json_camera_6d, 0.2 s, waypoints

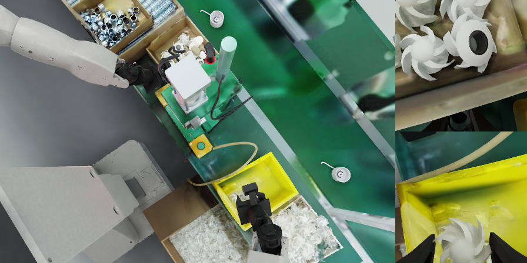R 163 218 971, -17 -37 91, 96 -28 6, 51. L -142 -208 1126, 46 -12 88, 42 90 -10, 20. Camera 1117, -1 -11 -99
{"right": {"position": [0.163, 0.218, 0.971], "rotation": [-0.234, -0.885, -0.403, 0.957, -0.282, 0.065], "gripper": 0.051}, "left": {"position": [-0.142, -0.208, 1.126], "rotation": [0.782, -0.415, -0.464, 0.421, 0.902, -0.098], "gripper": 0.020}}

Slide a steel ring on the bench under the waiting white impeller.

{"right": {"position": [0.163, 0.218, 0.971], "rotation": [-0.234, -0.885, -0.403, 0.957, -0.282, 0.064], "gripper": 0.009}, "left": {"position": [-0.150, -0.208, 1.123], "rotation": [0.782, -0.415, -0.464, 0.421, 0.902, -0.098], "gripper": 0.000}}
